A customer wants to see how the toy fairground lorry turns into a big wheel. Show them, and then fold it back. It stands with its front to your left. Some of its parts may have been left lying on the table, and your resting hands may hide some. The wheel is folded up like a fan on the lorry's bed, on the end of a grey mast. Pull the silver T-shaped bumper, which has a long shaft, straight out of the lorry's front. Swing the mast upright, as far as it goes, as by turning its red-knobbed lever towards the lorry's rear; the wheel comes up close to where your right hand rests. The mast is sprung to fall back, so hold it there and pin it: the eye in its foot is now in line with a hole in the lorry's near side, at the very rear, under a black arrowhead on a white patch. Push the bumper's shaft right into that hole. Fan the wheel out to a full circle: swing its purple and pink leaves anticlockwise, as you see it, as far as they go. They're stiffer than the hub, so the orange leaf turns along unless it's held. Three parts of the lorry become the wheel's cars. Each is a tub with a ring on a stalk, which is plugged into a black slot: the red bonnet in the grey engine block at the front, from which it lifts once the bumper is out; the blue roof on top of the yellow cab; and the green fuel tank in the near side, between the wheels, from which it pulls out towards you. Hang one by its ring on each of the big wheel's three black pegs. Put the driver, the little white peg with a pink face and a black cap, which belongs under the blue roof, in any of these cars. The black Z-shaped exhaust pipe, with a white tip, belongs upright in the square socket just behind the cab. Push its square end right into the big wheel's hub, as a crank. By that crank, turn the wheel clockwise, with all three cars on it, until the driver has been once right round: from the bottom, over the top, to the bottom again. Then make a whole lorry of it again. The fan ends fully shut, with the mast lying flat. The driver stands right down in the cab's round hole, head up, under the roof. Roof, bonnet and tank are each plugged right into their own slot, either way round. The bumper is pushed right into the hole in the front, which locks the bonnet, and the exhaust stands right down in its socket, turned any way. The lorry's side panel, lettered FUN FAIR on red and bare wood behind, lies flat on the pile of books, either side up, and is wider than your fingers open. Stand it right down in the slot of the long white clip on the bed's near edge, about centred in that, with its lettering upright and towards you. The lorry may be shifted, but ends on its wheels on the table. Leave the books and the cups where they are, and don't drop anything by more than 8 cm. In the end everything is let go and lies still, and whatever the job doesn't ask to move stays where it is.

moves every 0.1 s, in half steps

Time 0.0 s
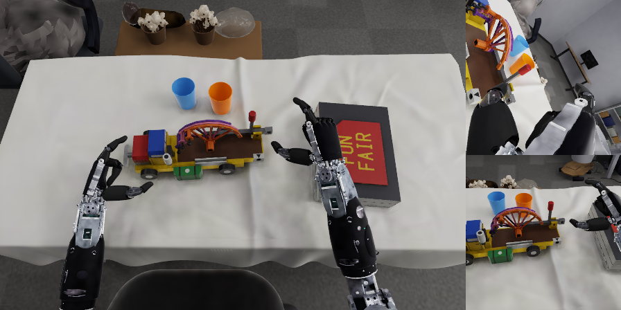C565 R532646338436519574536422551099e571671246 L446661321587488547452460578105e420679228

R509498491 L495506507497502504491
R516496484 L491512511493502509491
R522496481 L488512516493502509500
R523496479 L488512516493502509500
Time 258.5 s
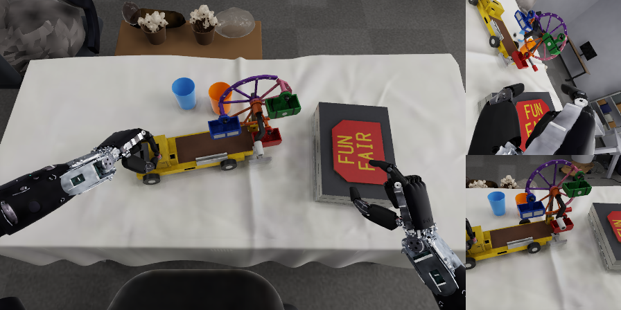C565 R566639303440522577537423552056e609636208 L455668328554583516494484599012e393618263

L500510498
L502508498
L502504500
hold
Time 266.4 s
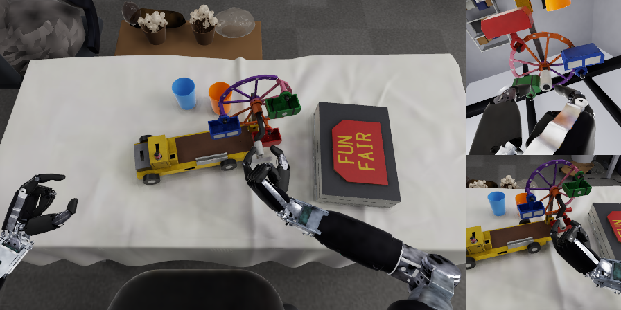C565 R518653325488472595405476481035e592650257 L418647299588487546453460579043e379630213

R497496510503502494500 Le505518491
R497498510503502496500
R495500509503502496500
R495498507e497480521
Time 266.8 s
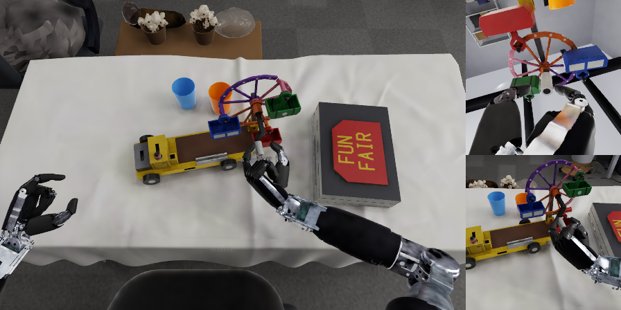C565 R518653327488471595404479482035e592648260 L418647299588487546453460579043e380631213

R497498504e501476522
R499496504
hold
hold
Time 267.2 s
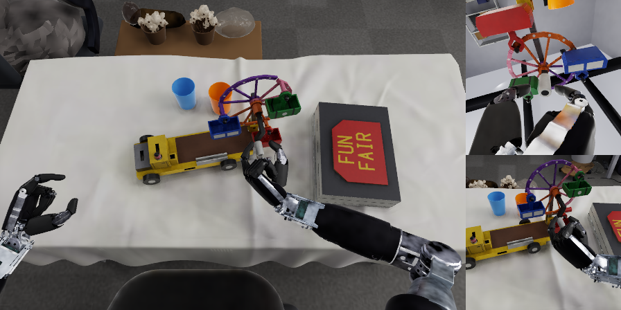C565 R517653328488471595404480482035e591645262 L418647299588487546453460579043e380632212

hold
R499498510502498500500
R497496523504496499500
R496492529
R494488529
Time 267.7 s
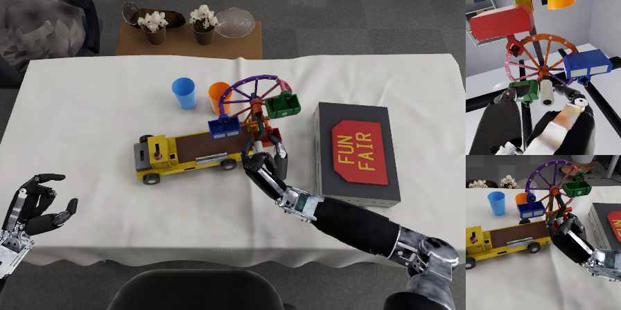C565 R517652332486470594404481480035e590644264 L418647299588487546453460579043e380632212

R496490517500500500467e494484517
R499494504500500500467e500486512
hold
hold
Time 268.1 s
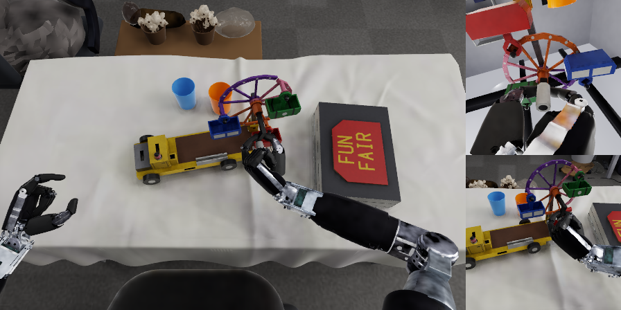C565 R517652333487470594404481480008e590643266 L418647299588487546453460579044e380632212

hold
R501498490
R504498481
R503498479
R502500488
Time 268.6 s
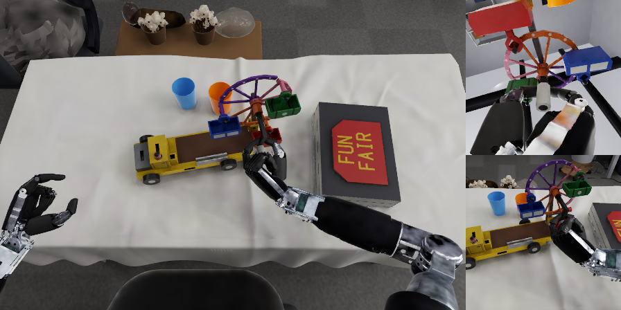C565 R517651330487470594404481480008e591642265 L418647299588487546453460579044e380632212

R503500490e505484505
R502498488e507482505
R500498488
R501500490
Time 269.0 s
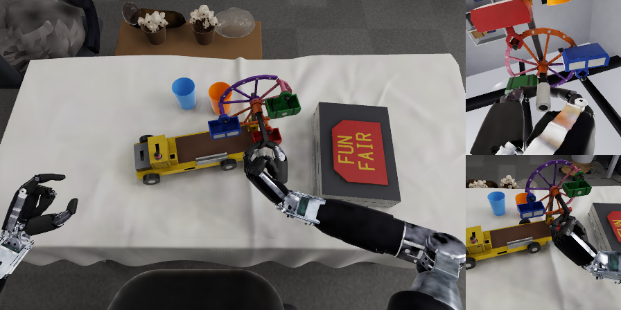C565 R518651328486469594404481480008e592640265 L418647299588487546453460579044e380632212

R503500490
R503502490
R501502492e503486506
R501502496e501486508
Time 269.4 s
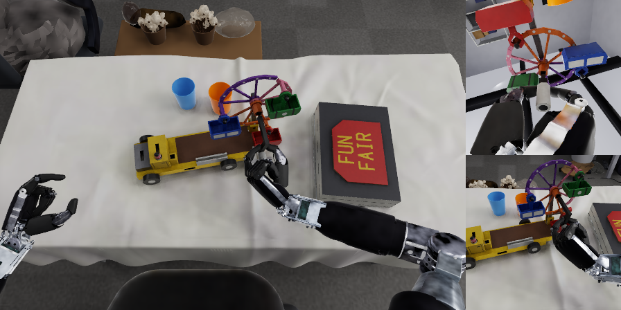C565 R518651327487470594404481480008e593639265 L418647299588487546453460579044e380632212

hold
hold
hold
R493488481487492494496
R489474463474486487496
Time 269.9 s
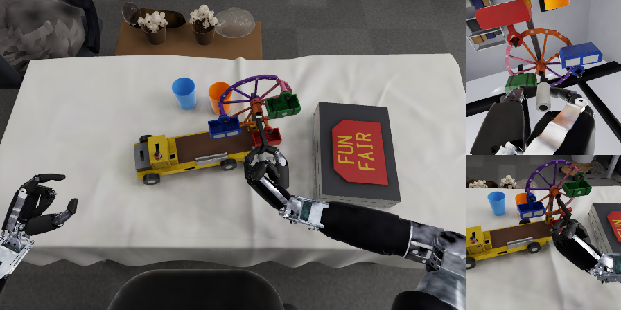C565 R517650324482477596404482478008e594636265 L418647299588487546453460579044e380632212

R484464460472484484496
R481464464470486484496
R476462473470488486496
R473464477470488486496
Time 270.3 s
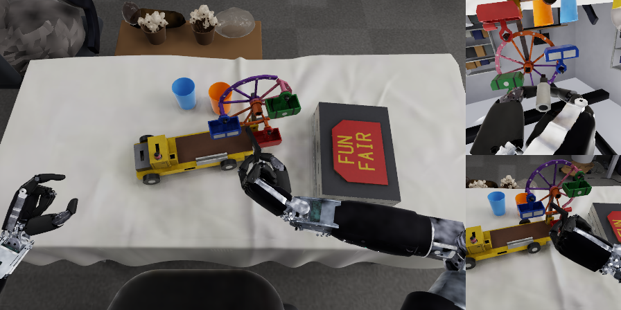C565 R513644317472504596405488473008e597627266 L418647299588487546453460579044e380632212

R467466482470490486496
R462466487470490488496
R457468492468492488496
R453470496468492486496
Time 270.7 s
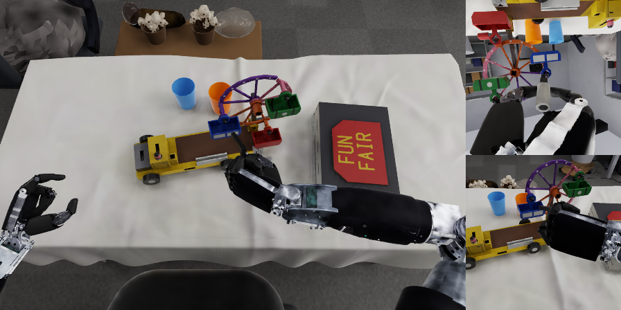C565 R506639314468532589405491470008e593623271 L418647299588487546453460579044e380632212

R448474503468494488496
R446478507468496488496
R443484510466496488496
R441488512466498488496
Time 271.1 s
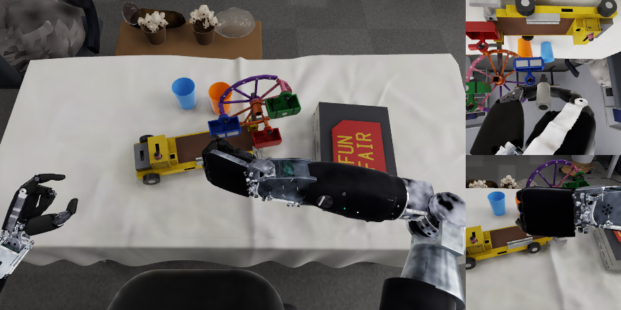C565 R495637316471557577405492470008e581621280 L418647299588487546453460579044e380632212

R437494515466498486496
R436498517466498486496
R434506519466502488496
R434514521466502488496
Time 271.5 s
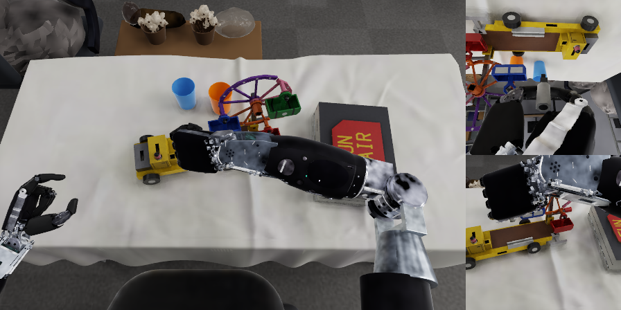C565 R483638319479578559404495472008e565618287 L418647299588487546453460579044e380632212

R436526521466502486496
R438532520468504486496e411480512
R459522510481504492496e444476506
R467528509485504492496
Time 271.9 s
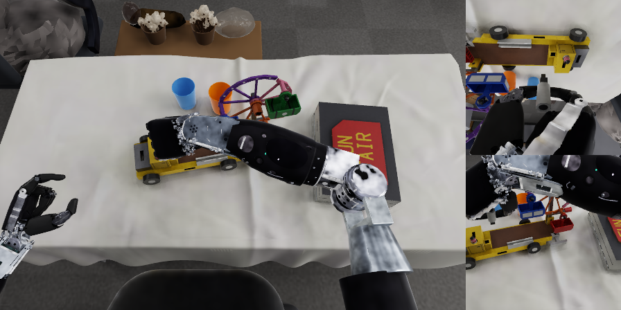C565 R473644323487589543403497476008e550616289 L418647299588487546453460579044e380632212

R467540510481504491496
R465542507481504491496
R475528505487504494496e455490496
R482524502491502495496e465486497
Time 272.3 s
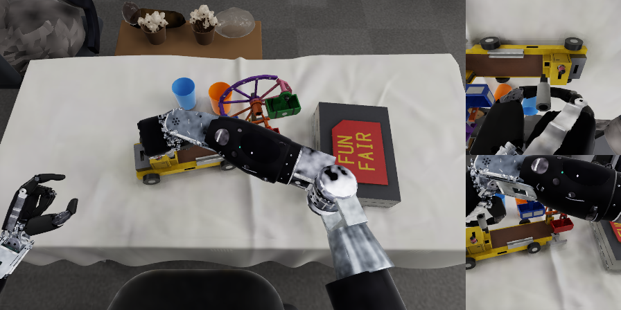C565 R468651324493594532402500479009e540616288 L418647299588487546453460579044e380632212

R486522504495502495496
R488522502493502495496
R490518499494500497496
R492514499496500499496
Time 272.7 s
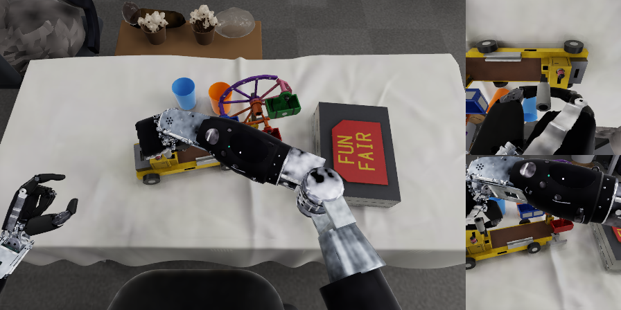C565 R466654325496596529402502481008e535616287 L418647299588487546453460579044e380632212

R492512499496500499496
R494510499e486490498
R494510499498502498496e486488498
R496508503499502496496
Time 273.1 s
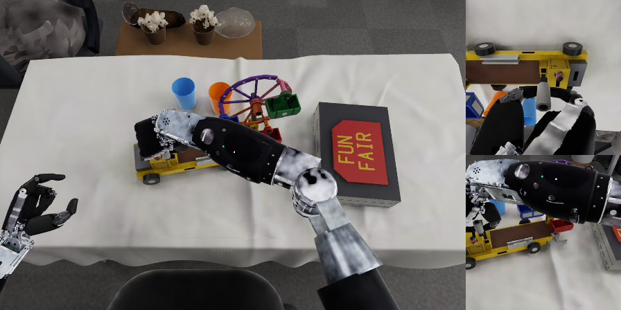C565 R465656325497596527402502481009e533615287 L418647299588487546453460579044e380632212

R494510501
R496506499
hold
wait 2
R502504498498496502496
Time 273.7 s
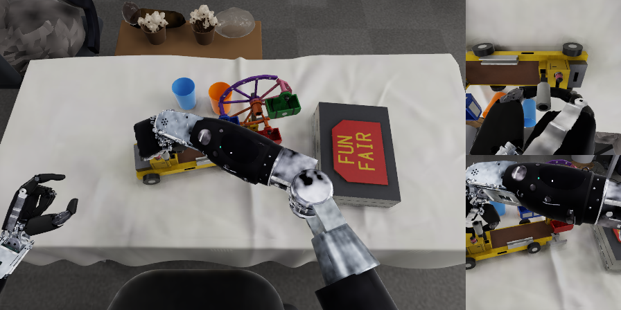C565 R464657325497596526402502481008e532615287 L418647299588487546453460579044e380632212

R506506497499492504496
R506506499
R504504501
R502508500
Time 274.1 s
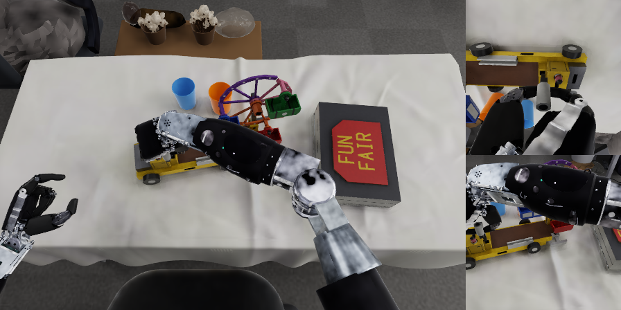C565 R465658325495596526402501478009e533616287 L418647299588487546453460579044e380632212

R502514500
R500516498
R500510498
R500508500
